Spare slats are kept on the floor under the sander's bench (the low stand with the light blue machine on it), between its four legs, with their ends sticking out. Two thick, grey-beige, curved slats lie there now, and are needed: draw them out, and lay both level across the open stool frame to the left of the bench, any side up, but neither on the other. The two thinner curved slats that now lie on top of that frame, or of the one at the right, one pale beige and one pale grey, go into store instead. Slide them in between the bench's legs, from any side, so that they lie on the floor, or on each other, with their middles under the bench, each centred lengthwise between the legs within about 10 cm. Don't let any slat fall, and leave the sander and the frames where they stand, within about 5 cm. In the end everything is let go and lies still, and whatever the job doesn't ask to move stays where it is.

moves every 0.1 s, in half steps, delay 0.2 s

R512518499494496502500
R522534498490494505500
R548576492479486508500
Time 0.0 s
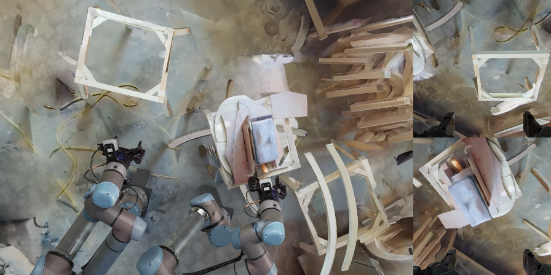C599 R594848167513587547404499527087 L457846206514586548404501526087

R567610485471480510500
R583650465469474513500
R592680449469468513500
R590698427475468510500
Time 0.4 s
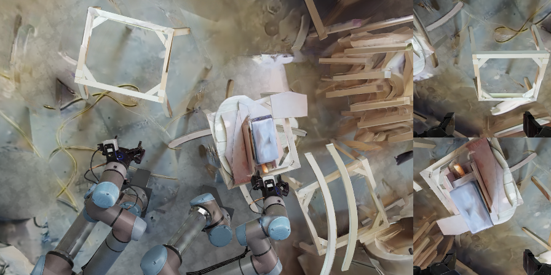C599 R598856166508591542403499523087 L457846206514586548404501526087

R585708411481466510500
R576710396489468507500
R569710386494470506500
R561710379500470504500
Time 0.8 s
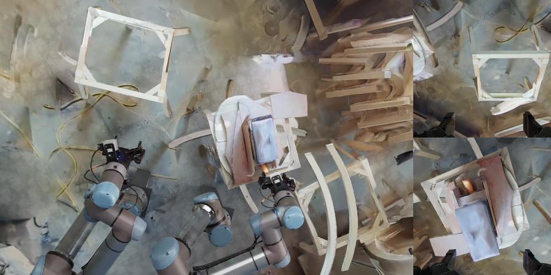C599 R609879159499595531401496510087 L457846206514586548404501526087

R556710373502472504500
R552710371504472504500
R550710370506472504500
R544710368506474506500
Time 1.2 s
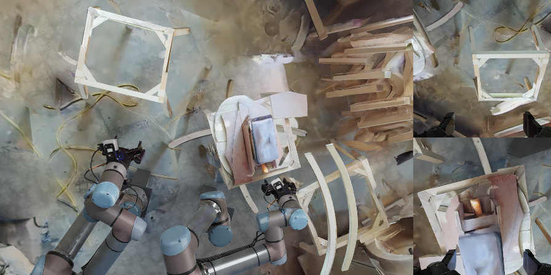C599 R617904144493595530400494497087 L457846206514586548404501526087

R542710368506474506500
R536710367504474506500
R532710367504474504500
R526712368502476504500
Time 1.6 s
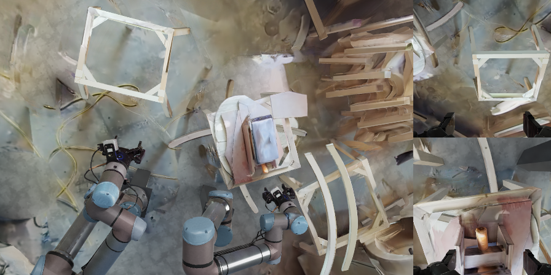C599 R624929129488594531401492486087 L457846206514586548404501526087

R519712366502476504500
R513714367500478504500
R505714367500478504500
R497714366498478504500
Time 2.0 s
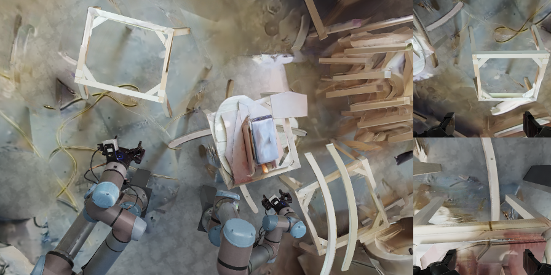C599 R628955113483594530403491476087 L457846206514586548404501526087

R489714364496478502500
R481712365494480502500
R473712364494480502500
R468714370492482501500
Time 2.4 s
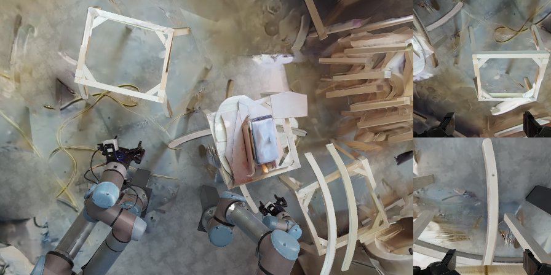C599 R628980097479594528406489467087 L457846206514586548404501526087

R462718375492484501500
R461726391492486501500
R460732405492488501500
R462726429494490500500
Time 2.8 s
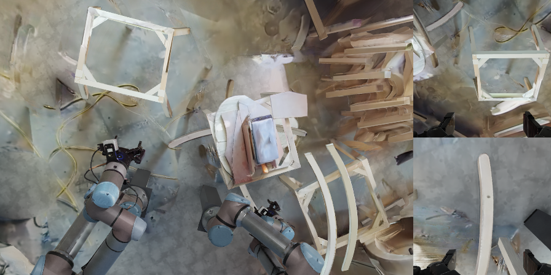C599 R625999081477594523409487460087 L457846206514586548404501526087

R468720450494492500500
R474686472
R481654485
R488604495
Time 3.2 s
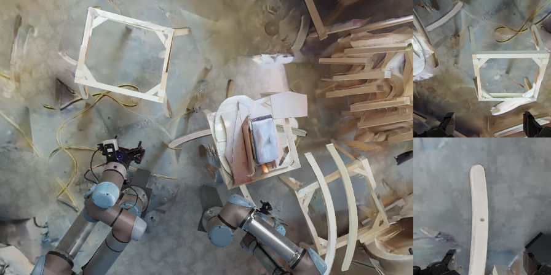C599 R621999071475595520411486456087 L457846206514586548404501526087

R492564499
R496534500
R498518500
R500508498
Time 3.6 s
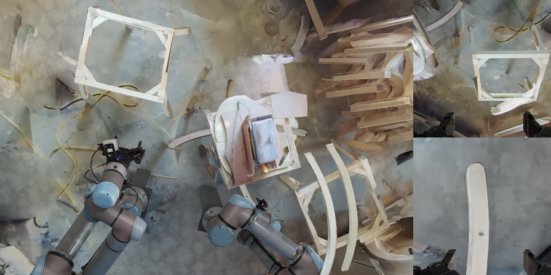C599 R619999070475595519412486456087 L457846206514586548404501526087

R500504498
hold
hold
hold
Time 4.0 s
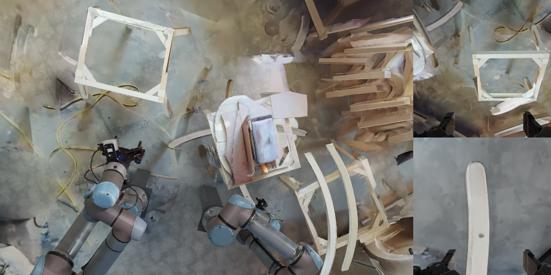C599 R619999070475595518412485456087 L457846206514586548404501526087

hold
R499516508 L507518507494504502500
R495534516 L513534515488506503500
R490572529 L528576528479514508500
R487606539 L541610537471522510500
R487622537 L555654538467528513500
R489628535 L567686533465534515500
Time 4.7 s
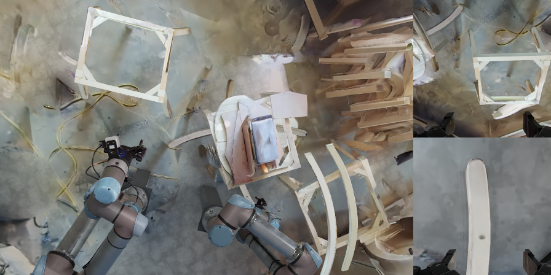C599 R619999071475595518412485456087 L458850207514589544404501529087

R490612527502500498460 L574708518471536514500
R492596521502500498460 L577722506475538512500
R495566514502500500460 L579728490483538509500
R497542508 L580730478487538507500
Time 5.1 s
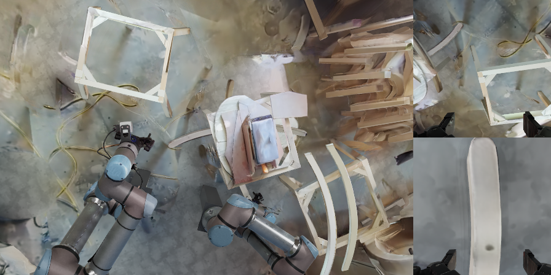C599 R617999075475595519411486456087 L466870211514594530409500541087

R498522506500500500460 L580730470491538507500
R498510504500500500460 L580730466492538505500
R498504504500500500460 L579730464494538504500
R500502502500500500460 L579730462494538504500
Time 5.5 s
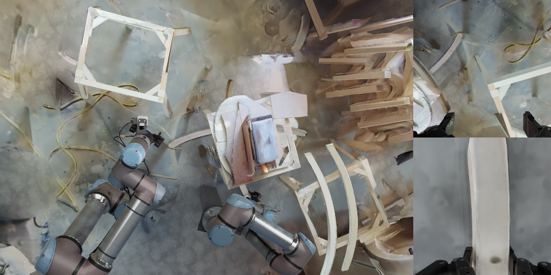C599 R617999076476595519411486456047 L475898210514597521416500554087

R498494502500500500460 L577730462496538506500
R498494502500500500460 L577730460496538506500
R500482494496500498460 L575730460496538506500
R503468484494500498490 L573730458498538506500
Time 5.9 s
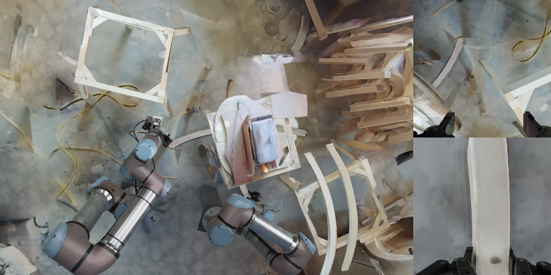C599 R617999076476595519411486456045 L485926206515597517426500567087

R512464447492500499490 L573730456498536504500
R523466412492500497490 L572730452500536504500
R535472363495500484490 L574728448500536502500
R544478326500502472490 L578726446502536502500
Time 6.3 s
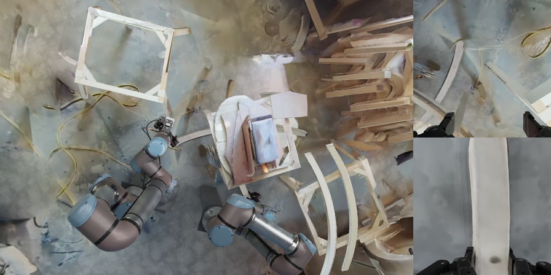C599 R617999074476595517411486456044 L494953202515598513437499578087

R550486301505502457490 L581724439502538502500
R557490283508504443490 L587720435504538502500
R558496275509504435490 L595716432504536500500
R558500269510504429460 L603712428506536500500
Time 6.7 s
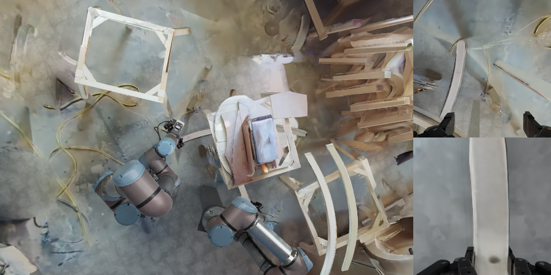C599 R622999057485597518410494456042 L504981196516598511449498586087

R556500267508502429460 L607710429506532498500
R556500267506502429460 L609710431506530498500
R553498265504500444490 L608714439504526498500
R551496265499500458490 L604718446504524498500
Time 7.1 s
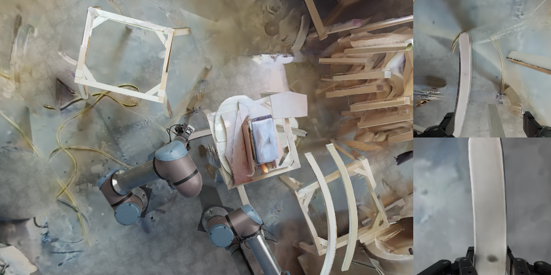C599 R628999034509597522411518458041 L515999189518598511461497592087

R551494265496498478490 L593712460502518500500
R549494263494498494490 L584704471502514500500
R500500500500500500490 L500500500500500500500
L500500500500500500500
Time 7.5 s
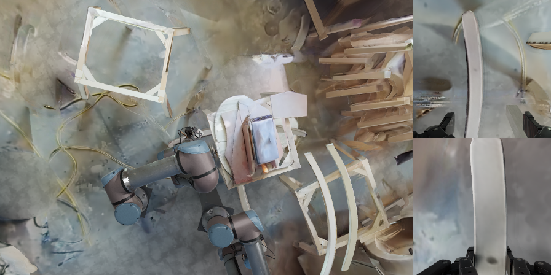C599 R634999009530592524417537459041 L529999181520597511472495596087

R492494531 L486466503
R493494533 L492480503
R493498533 L498492500
R494500525
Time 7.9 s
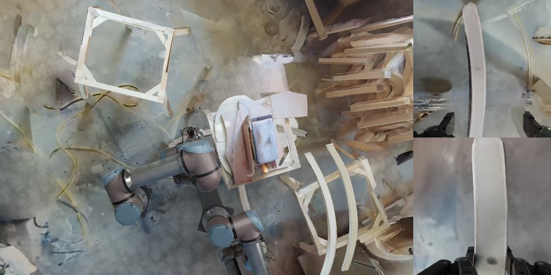C599 R635999006530593523417537459042 L531999181520597510473495596087

R497500514
R497500510
R499500508
R499500508
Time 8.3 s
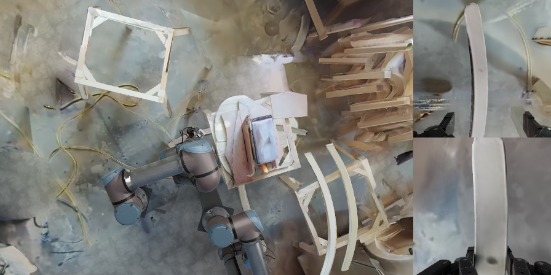C599 R634999009530593523417537459042 L530999181520598510473495596087

R499500508
R499500508
R499500508
R499500508
R499500508
R499500508
R499500508
R502498496
R503498484
R506496473500500500490
R506496473
R509494461
